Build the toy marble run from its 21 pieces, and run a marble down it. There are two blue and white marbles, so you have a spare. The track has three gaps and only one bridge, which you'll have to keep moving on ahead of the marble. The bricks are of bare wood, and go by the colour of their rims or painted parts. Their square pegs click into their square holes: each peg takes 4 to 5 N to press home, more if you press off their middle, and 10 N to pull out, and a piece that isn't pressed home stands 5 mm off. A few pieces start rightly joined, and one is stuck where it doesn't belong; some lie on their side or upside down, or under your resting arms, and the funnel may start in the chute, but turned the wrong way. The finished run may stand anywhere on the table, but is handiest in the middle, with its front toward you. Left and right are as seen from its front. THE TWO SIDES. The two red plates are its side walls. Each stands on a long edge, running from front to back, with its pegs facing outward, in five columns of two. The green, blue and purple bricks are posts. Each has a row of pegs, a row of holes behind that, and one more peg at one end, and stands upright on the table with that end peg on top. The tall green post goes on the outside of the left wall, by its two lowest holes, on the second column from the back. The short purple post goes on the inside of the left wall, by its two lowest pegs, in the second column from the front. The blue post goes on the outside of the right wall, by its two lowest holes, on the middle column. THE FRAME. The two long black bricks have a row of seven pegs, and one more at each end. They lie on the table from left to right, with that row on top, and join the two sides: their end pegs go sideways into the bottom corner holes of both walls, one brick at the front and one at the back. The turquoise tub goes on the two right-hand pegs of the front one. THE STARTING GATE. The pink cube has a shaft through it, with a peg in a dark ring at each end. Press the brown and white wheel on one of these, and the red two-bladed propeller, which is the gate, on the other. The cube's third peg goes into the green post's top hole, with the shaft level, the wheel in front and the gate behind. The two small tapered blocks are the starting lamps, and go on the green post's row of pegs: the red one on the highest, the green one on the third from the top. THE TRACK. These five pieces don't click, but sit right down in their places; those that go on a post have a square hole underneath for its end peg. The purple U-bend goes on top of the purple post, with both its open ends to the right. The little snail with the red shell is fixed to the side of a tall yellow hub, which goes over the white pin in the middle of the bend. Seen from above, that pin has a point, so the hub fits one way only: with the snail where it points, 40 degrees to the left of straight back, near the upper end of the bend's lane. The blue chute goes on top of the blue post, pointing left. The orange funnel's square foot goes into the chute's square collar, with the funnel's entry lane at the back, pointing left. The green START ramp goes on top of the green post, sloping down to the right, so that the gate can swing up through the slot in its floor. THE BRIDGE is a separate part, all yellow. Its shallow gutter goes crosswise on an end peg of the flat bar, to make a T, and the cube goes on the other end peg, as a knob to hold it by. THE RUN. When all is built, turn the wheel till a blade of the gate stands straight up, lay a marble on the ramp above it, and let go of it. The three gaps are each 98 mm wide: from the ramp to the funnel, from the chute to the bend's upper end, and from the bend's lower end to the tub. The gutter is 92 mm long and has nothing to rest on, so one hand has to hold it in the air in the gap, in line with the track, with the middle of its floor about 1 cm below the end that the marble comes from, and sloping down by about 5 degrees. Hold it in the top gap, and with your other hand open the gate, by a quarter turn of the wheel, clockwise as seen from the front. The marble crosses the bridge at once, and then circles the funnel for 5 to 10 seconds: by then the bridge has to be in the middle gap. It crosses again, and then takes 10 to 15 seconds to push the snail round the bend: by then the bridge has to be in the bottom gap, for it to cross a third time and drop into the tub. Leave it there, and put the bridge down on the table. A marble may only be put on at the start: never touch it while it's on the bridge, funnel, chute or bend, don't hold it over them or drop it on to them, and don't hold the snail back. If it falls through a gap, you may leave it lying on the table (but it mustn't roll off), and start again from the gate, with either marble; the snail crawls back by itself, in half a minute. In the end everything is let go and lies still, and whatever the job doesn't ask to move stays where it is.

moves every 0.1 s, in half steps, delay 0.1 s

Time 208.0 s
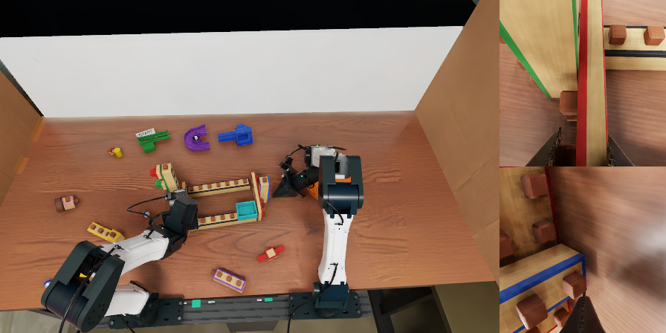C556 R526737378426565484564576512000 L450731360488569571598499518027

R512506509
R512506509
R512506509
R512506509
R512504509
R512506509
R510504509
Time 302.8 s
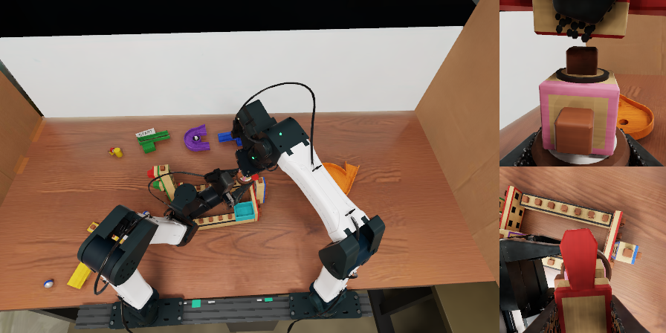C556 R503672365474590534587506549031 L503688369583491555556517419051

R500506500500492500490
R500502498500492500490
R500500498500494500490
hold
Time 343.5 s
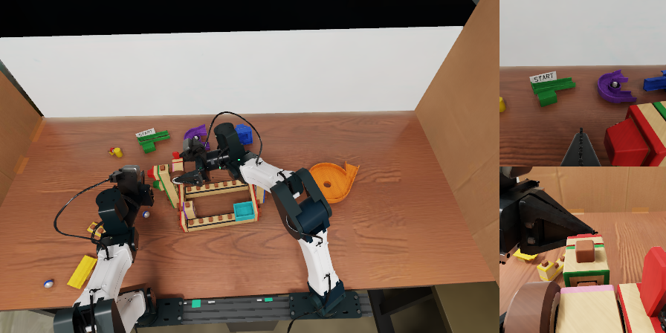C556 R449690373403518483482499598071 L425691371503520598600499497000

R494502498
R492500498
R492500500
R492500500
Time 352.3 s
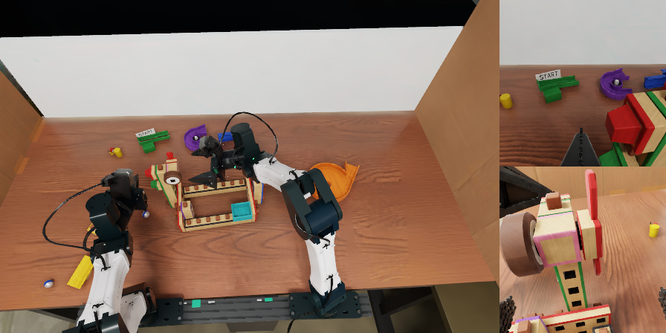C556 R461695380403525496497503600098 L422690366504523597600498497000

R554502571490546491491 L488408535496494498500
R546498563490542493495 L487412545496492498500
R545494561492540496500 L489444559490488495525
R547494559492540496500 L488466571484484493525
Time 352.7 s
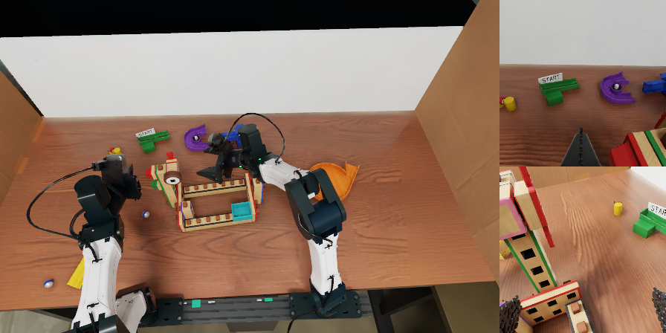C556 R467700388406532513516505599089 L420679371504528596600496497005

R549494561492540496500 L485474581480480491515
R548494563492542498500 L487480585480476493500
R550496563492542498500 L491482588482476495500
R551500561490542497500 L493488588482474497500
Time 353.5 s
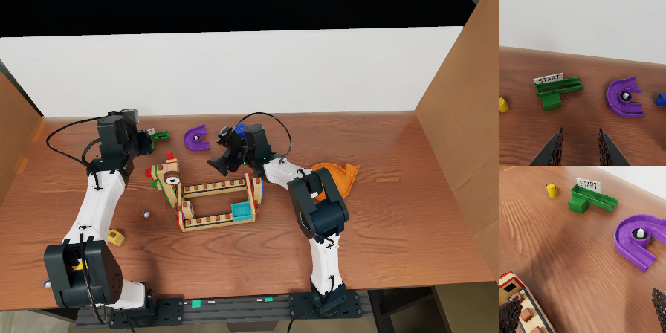C556 R476706402420543541548507587089 L423676398495552585599493510025

R559510582490552495500 L510514575486474505500
R550504569492542500500 L505510552492478506500
R552506579494546498500 L505512544494480506500
R555510585492550498500 L508510541492482506500
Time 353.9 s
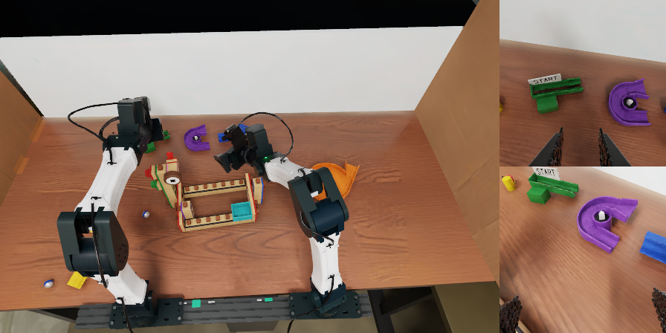C556 R482710408431550553564506577089 L426680409488559580598496517025

R561516596492556496500 L506506534496484506500
R566520598492560496500 L501506520498488504500
R570520598492562494500 L494502508500488502500
R569514594494560496500 L494496506502490502500
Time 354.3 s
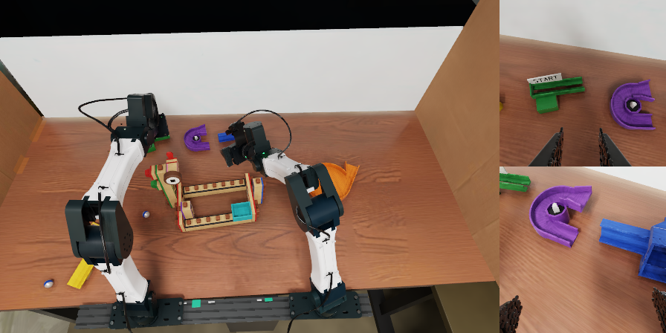C556 R488715417448558563579504561089 L427681413484562577598499521025

R558502579500548500500 L496498506502492502500
R552500571502542502500 L498500506502492502500
R546502565500538502500 L498500506502492500500
R543506561500534502500 L498500506502492500500
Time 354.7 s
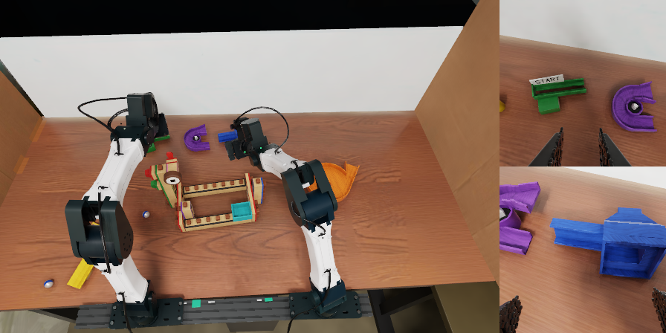C556 R494719425465562570589500545089 L427681413483561577598499521025

R539504556502532504500 L498500506502494500500
R533498548502526506500 L498500506502494502500
R528496544504522508500 L498500506502494502500
R524496541504518508500 L498500506502494502500
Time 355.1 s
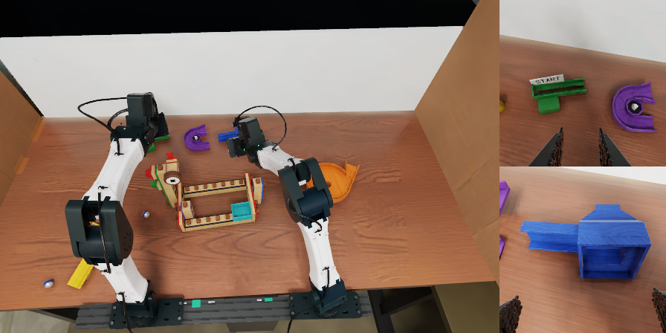C556 R496722429473565572593498537089 L427681413483561577598499522025

R522500541503516510500 L498500506502494502500
R520502541503514510500 L498500506502494500500
R518502541503514510500 L500502506
R518496539505512510500 L500500504
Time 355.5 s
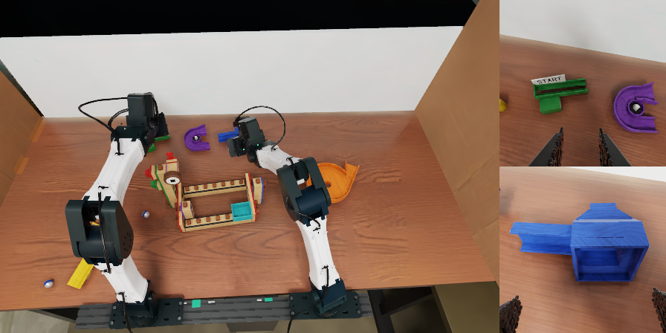C556 R497724430475565572594497535089 L427681413482561577597500523025

R518490535505512510500 L500500504
R518486533505512510500 L502500504
R518484533505512510500 L502500504
R518484533505512510500 L502500504
R518486533505512510500 L500500504
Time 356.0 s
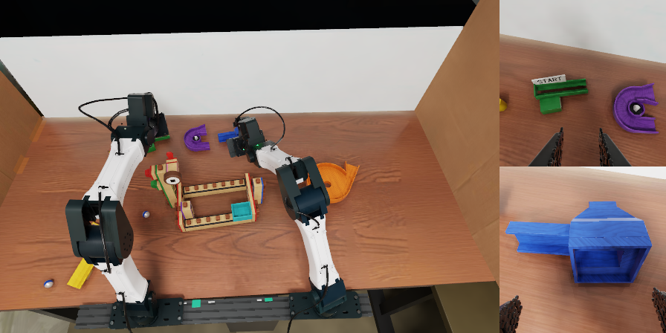C556 R497725431475565572594497535089 L427681413482561577597499523025

R518488531505512510500 L500500504
R518488531505512510500
R518488531505512510500 L502502504
R518488531505512510500
R518488531505512510500
R519490525504510508500
R511492515502506504500
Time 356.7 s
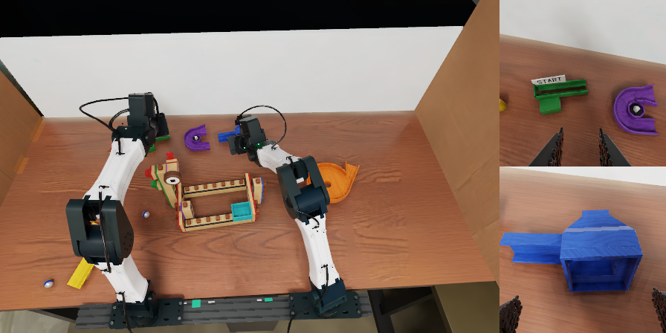C556 R498724434476563574595499532089 L427681413482561577597499524025

R502494508
R498496504
hold
hold
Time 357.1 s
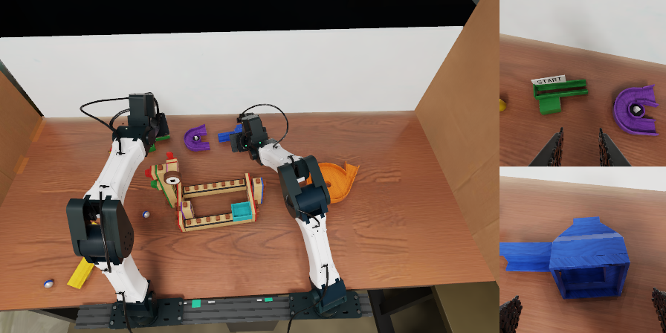C556 R499723435477563574595500530089 L427681413481561577597499524025

hold
R498506508
R495512514
R495522522
R494528528
R496530532500502500500
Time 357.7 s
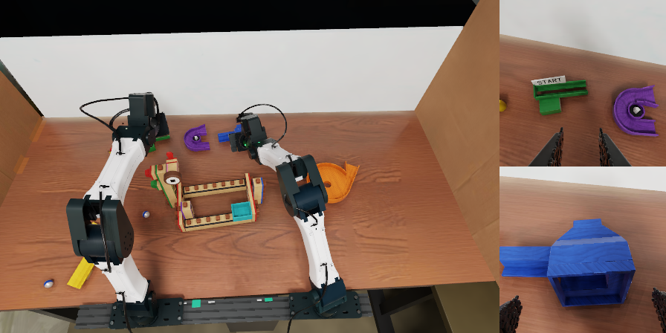C556 R498726437477562575595500530089 L427681414481561577597499524025

R496532534
R496526530
R499520526
R499514518
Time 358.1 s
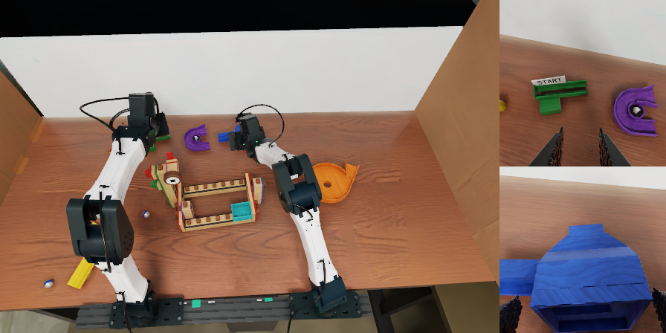C556 R497731443477562575596500529089 L427681414481561577597499524025

R501510514
R502506508
R502504502
hold
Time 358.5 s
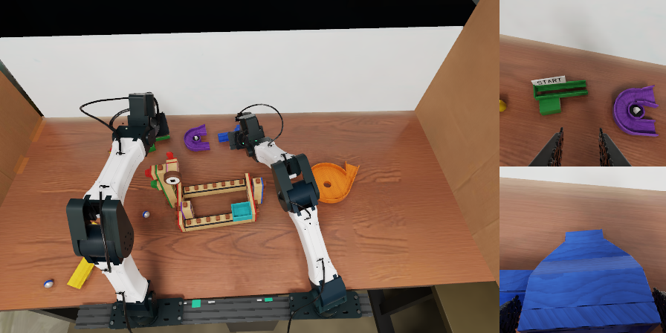C556 R497732445477562575596500529089 L427681414481561577597499524025

hold
hold
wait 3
R500500500500500500460
R500500500500500500460
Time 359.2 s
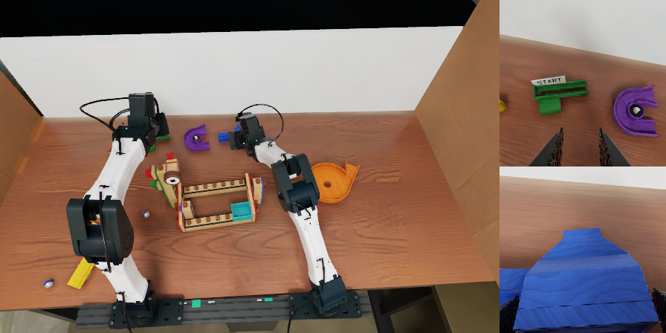C556 R497733445477562575596500529078 L427681414481561577597499524025

R500500500500500500460
R498500500500500500460
R498500500500500500460
R498500500500500500460
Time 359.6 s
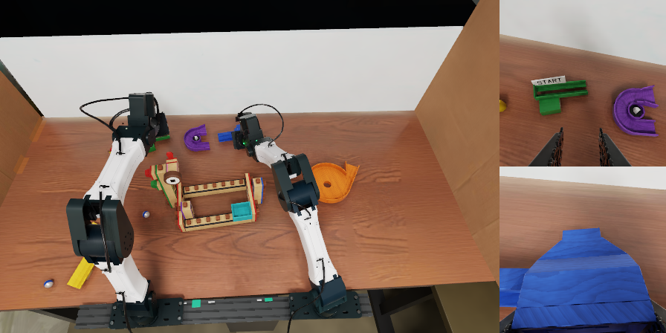C556 R497733445478562575596500529063 L427681414481561577597499524025

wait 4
R500492500500504500490
R502484498500508500490
R514480497500512500490
R526476496502512500490
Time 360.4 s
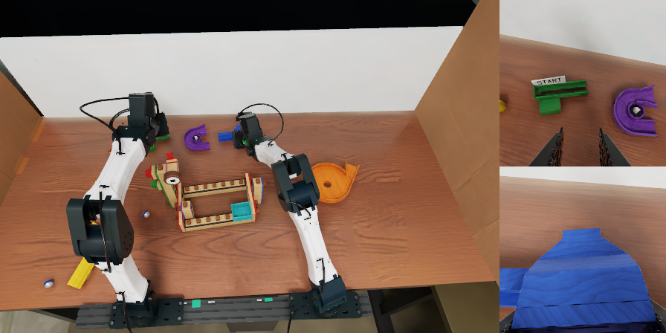C556 R498732445478563575596500528063 L427681414481561577597499524025

R548474493502514500490 L502506506498496500500
R573474488502516498490 L503514512496490498500
R599476486500518498490 L505522514494486496500
R615476487502518498490 L505530512492484496500
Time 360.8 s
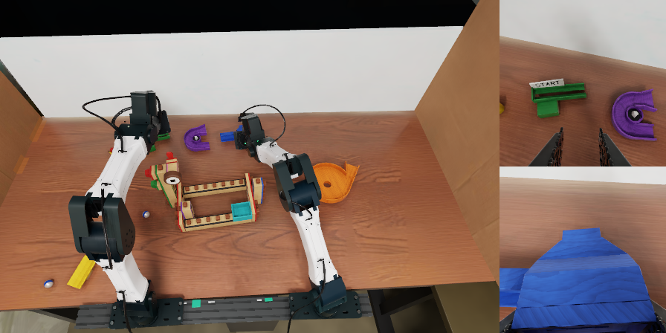C556 R501732444480563575597501525063 L428681416480561577597499526025

R609476488502516498490 L501526510494484496500
R603476486502514498490 L505532514494478496500
R597476482502510496490 L507538518492474496500
R589476481502508496490 L509542519492472496500
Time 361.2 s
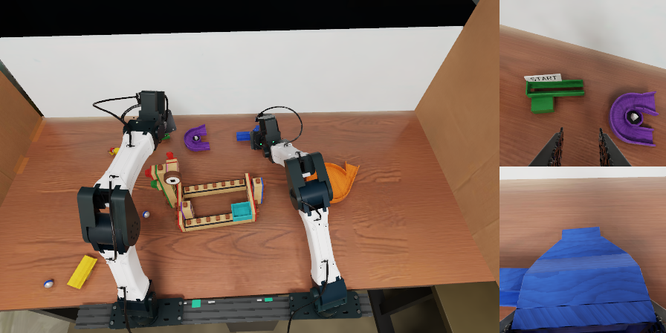C556 R517733443487564576599501516063 L430685419476563573594497533025

R585474481502508498490 L513556523494466496500
R583474481504506498490 L517562525496458498500
R567474482 L513556521496460498500
R557480483502504498490 L515560517498458500500
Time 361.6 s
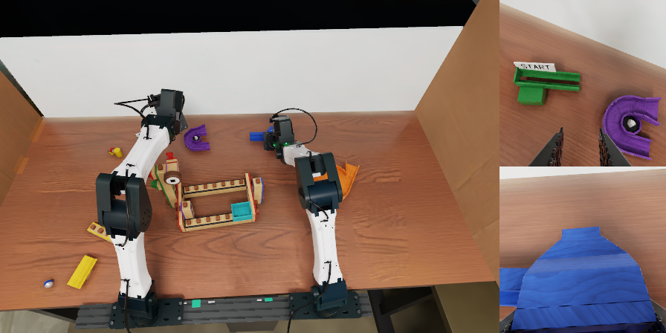C556 R530733442491564577599501510063 L435695424467567567589497546025

R549484483502506498490 L513558517504456502500
R541486482502506498490 L513552515506458504500
R531494484 L520562509506458506500
R525502483 L518560507508458508500
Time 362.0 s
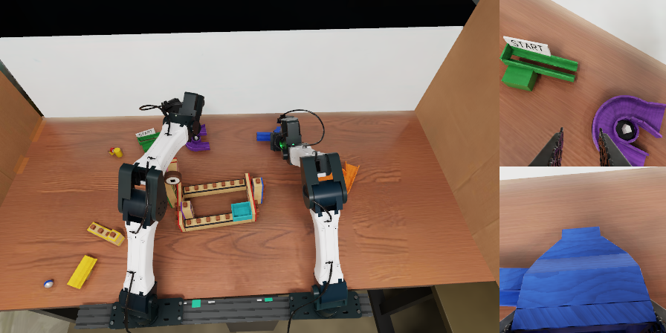C556 R536733442493563577600501508063 L440705429456567559579498561025

R521506485 L514552505509462511500
R519506483 L508548500511468511500
R519506483 L500538498510474509500
R519506483 L496530496508480508500
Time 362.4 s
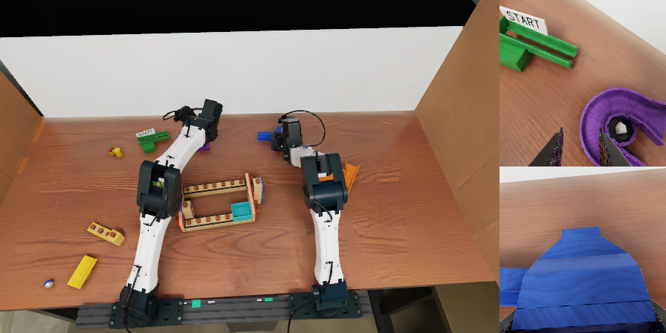C556 R536733442493562578600502507063 L446715430445564554569498572025

R519506483 L494524496506484508500
R519506483 L494518494504488506500
R517506483 L492518494502490506500
R515504487 L490518493500492506500
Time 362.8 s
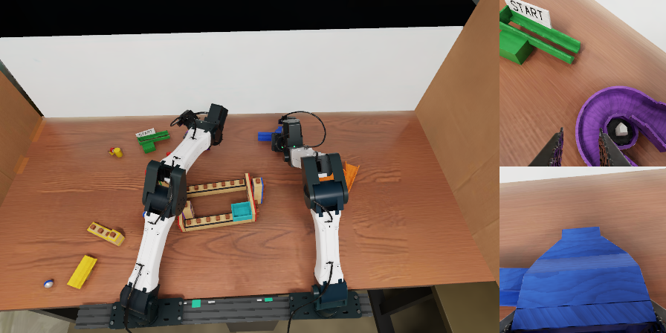C556 R537733441494562579600501507063 L446718431441561553564497576025

R509504490 L490522493500494506500
R506504492 L492524494498496504500
R506504492 L492528494498498504500
R506504492 L493530490496498506500
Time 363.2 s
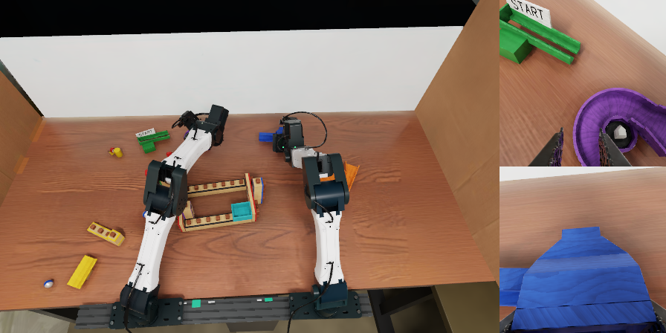C556 R538733441494562578600501507063 L446719432440560553563494577025

R506504492 L491532483492498508500
R504504494 L489530483490498507500
R502504496 L489528483492498508500
R502504498 L489528483492498506500
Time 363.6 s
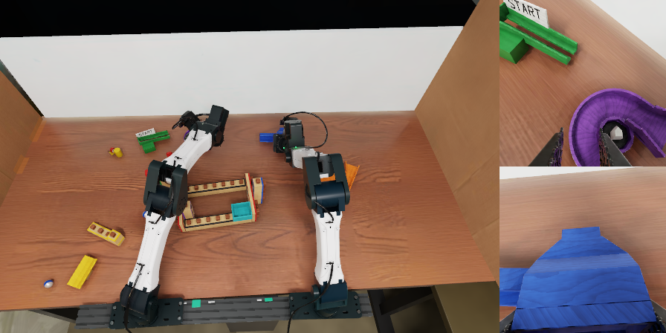C556 R538733440494562578600501507063 L447720432440559554563493577025

R502502498 L489528483490498507500
R502504498 L489524485492498506500
R502504498 L489522485492498506500
R502504498 L489522485492498506500
R502502498 L489524485492498506500
L489522485492498506500
L491522485492498506500
L489522485492498506500
L489522485492498506500
L489522485492498506500
